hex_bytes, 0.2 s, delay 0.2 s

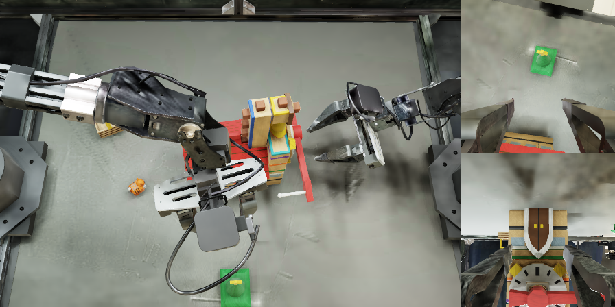R 162 770 341, -86 50 -12, 14 0 -99, 54. L -10 664 162, 16 92 -36, -97 7 -25, 53. Camera 839, 0 92 38, 100 0 0

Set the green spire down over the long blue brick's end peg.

80080080080080080000380F7D787C77C85289604B
